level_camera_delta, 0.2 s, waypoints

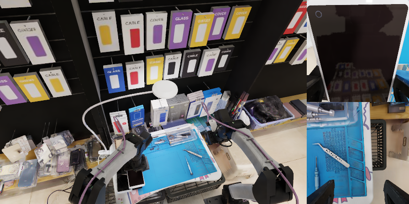R 316 832 489, -8 94 32, 98 1 21, 54. L -92 863 330, -8 99 -9, 97 10 23, 76. Camera 1000, 0 74 68, 100 0 0

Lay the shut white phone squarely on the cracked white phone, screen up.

R500500500500500500499 L478501509509506492494
